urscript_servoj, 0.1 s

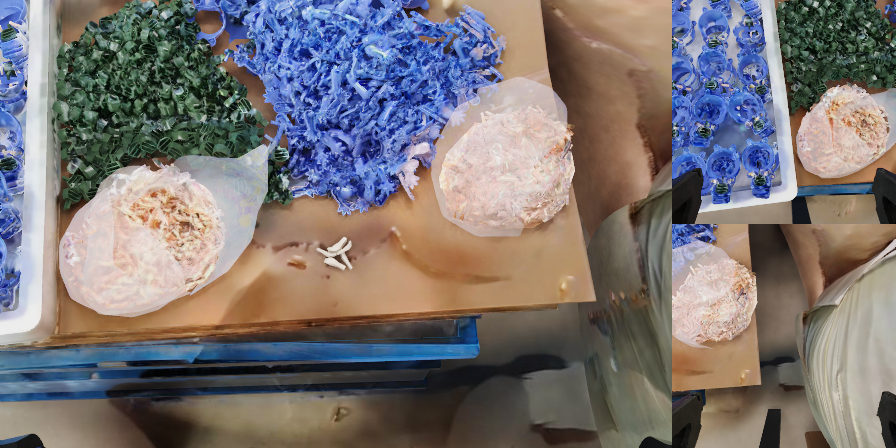R joints -14 75 90 -78 -6 -12, 279 -361 301, 47 -1 -88, -1 -100 0, 90. L joints 12 74 91 -78 6 11, 279 354 312, 50 1 -87, 0 -100 -1, 90. Camera -3 1 854, 36 0 -93, 1 -100 0
servoj([-0.2437, 1.3069, 1.5643, -1.3537, -0.1071, -0.2143]) # right
rq_move(0) # right
servoj([0.2162, 1.2897, 1.5893, -1.3585, 0.1021, 0.1972]) # left
rq_move(0) # left

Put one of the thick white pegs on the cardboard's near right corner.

servoj([-0.1999, 1.3012, 1.5452, -1.3488, -0.0811, -0.1648]) # right
rq_move(114) # right
